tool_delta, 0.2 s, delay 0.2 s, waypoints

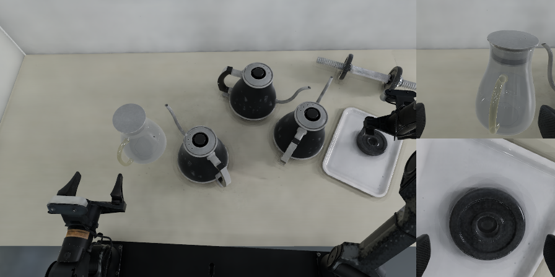R 496 793 353, 1 99 10, 99 0 -11, 100. L -294 678 188, 4 24 97, 100 3 -5, 100. Camera 869, -3 92 40, 100 3 0

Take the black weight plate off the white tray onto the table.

R498501533500500500500
